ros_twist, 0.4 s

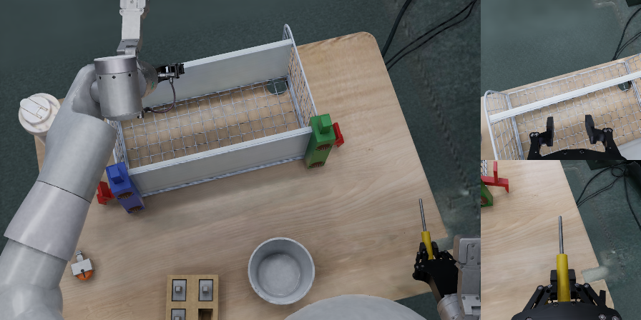R 202 -314 103, 77 -15 -62, -20 -98 0, 14. L 630 93 235, 49 -23 -84, -24 -96 13, 42. Camera 110 77 1217, 30 -8 -95, -25 -97 0

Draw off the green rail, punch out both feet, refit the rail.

right_twist: {linear: {x: 0.000, y: -0.001, z: 0.000}, angular: {x: 0.00, y: 0.00, z: 0.00}}
right_gripper: {position: 0.000}
left_twist: {linear: {x: -0.006, y: -0.244, z: 0.052}, angular: {x: -0.22, y: -0.39, z: -0.71}}
left_gripper: {position: 0.043}
